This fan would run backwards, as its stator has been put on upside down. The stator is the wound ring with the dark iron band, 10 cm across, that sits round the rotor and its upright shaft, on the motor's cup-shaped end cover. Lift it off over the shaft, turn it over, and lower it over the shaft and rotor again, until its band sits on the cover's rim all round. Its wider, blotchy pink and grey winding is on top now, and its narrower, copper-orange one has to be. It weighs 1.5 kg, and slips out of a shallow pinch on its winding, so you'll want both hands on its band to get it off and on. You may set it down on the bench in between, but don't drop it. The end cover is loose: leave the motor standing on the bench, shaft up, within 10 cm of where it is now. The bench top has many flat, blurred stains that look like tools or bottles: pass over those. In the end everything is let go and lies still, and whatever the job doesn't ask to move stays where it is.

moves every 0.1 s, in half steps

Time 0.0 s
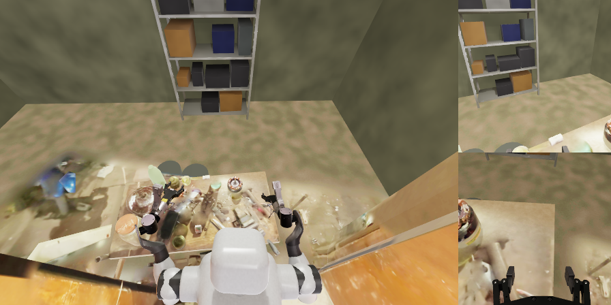C551 R560771389489559580599499515071e584763265 L423738386526525593596501473071e430765265

R491498505500490500500 L515508506498508502500
R482496512498482500500 L533514511495516503500
R479494519499474496500 L552522520495526507500
R471494522499468496500 L561526523493530509500
R486496514499480496500 L538518516495518505500
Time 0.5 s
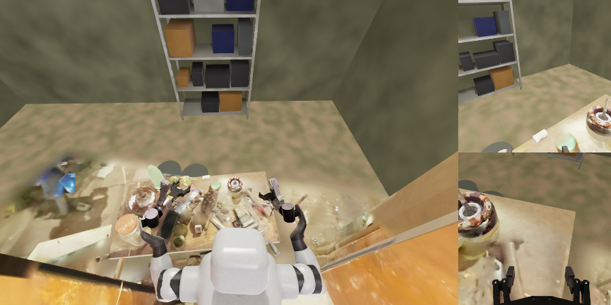C551 R554771392474560575594498534071e594758271 L433742390540531586590504457071e424764269

R486496516500480498500e558464533 L538516516495520505500
R471496518498470500500e570452545 L554526520493528507500
R492498515499480494500 L538518516495518505500
R488496516501480496500 L538518514495518503500
R473500518498470498500 L554526518495528507500
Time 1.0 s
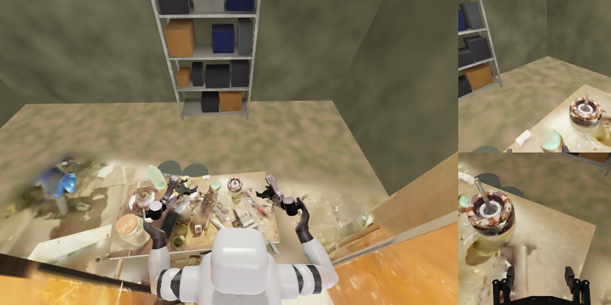C551 R548770395458561567584499554071e606750280 L444748394554537576580505440071e418761275

R488498516499480496500 L538520516495520505500
R488496516499480496500 L536520515495518505500
R473500518498470498500 L552528520493526507500
R489498519500480498500 L538522516495520505500
R487498518500482498500 L536522515495518505500
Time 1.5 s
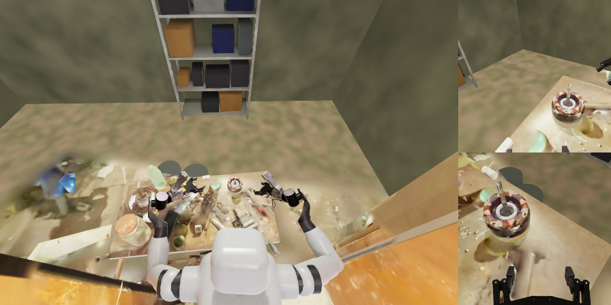C551 R543770399446563556571498570071e610742290 L454754397566543562567506426071e413757284

R475502517498472498500 L550532517493526507500e473470547
R486500516498480498500e506472541 L538522516495520505500e473472536
R487500520501480496500 L534524517497518508500
R477504519499472496500 L550532519495526507500
R483500518498480498500 L538524516495520505500
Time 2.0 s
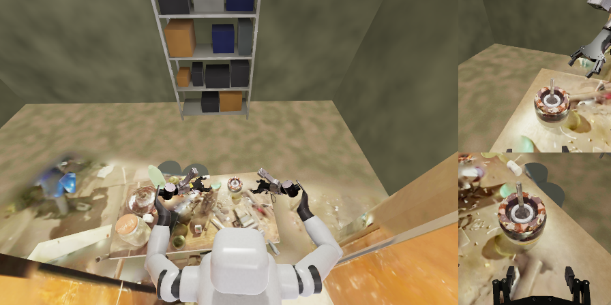C551 R537772402436565541553499585071e610736301 L465761401574549546550505413071e411751296

R479498517500480500500 L538522518495518505500e493470546
R473506518498472500500 L550534517493524507500e497462560
R479504517498480498500 L536528515495518507500
R481502518500482498500 L534522515495518505500
R478504513500478500500 L538526514495520505500
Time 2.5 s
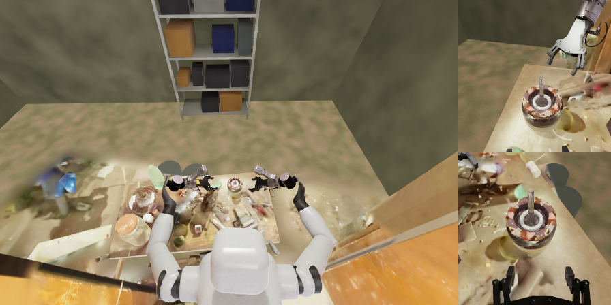C551 R532773405430566527535499594071e605733311 L475768405578555530533503406071e412744307

R480504515498480500500 L538526516495518503500e511466548
R486502512498488500500 L527518512498512502500e501468535
R488502510500490498500 L513518510499508506500
R489504506500490498500 L513514508497508504500
R489502506500492500500 L518512505498508502500
